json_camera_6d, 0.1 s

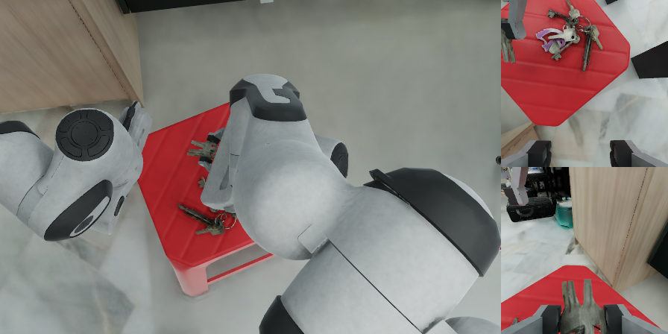R -73 -31 1070, -72 -10 68, 32 -93 20, 32. L -207 18 1004, -2 20 98, -30 93 -20, 43. Camera 1157, 0 -21 -98
{"right": {"position": [-0.073, -0.031, 1.070], "rotation": [-0.612, -0.364, -0.702, 0.321, -0.926, 0.200], "gripper": 0.032}, "left": {"position": [-0.207, 0.018, 1.004], "rotation": [0.954, 0.297, -0.043, -0.299, 0.933, -0.200], "gripper": 0.043}}

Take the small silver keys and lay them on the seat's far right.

{"right": {"position": [-0.058, -0.042, 1.079], "rotation": [-0.639, -0.361, -0.679, 0.312, -0.929, 0.200], "gripper": 0.026}, "left": {"position": [-0.221, 0.054, 0.977], "rotation": [0.949, 0.308, -0.064, -0.315, 0.928, -0.198], "gripper": 0.044}}
